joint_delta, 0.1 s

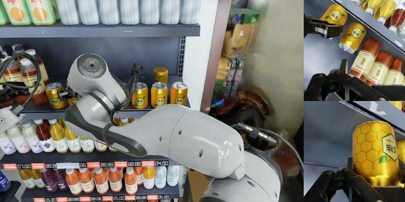R joints 49 21 10 -75 -19 145 19, 468 422 56, 51 57 -64, -74 68 1, 66. L joints 21 -69 17 -142 -4 126 -12, 281 491 142, 81 17 -57, -48 74 -46, 89. Camera -108 2 474, 81 16 -57, 19 -98 0

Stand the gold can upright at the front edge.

R507521493529486495505460
